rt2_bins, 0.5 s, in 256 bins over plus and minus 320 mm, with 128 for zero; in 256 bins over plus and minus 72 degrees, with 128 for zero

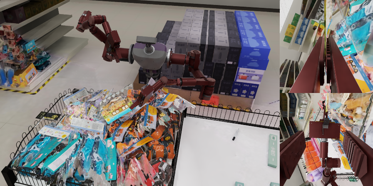R 561 -91 673, 57 51 -64, -45 -45 -77, 45. L 772 52 465, 83 -50 -25, -43 -29 -86, 1. Camera 1900 389 1377, -80 -20 -56, -25 97 0

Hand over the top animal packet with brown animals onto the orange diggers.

0 128 128 128 128 128 128 128 128 128 130 127 128 128 148
